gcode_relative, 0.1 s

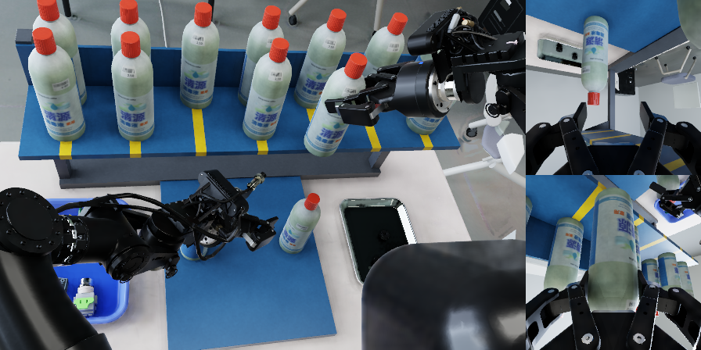R 482 -68 486, 52 51 -68, -71 70 -1, 58. L 429 21 231, 50 -69 -53, 81 59 0, 72. Camera -7 193 994, 54 -20 -82, -10 -98 17

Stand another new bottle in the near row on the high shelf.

T1 G91 G1 X15.5 Y-5.3 Z-3.1 A-0.1 B-0.1 C0.5 S44.3
T2 G91 G1 X-0.4 Y-10.8 Z-10.9 A-0.5 B-0.2 C-1.7 S72.7
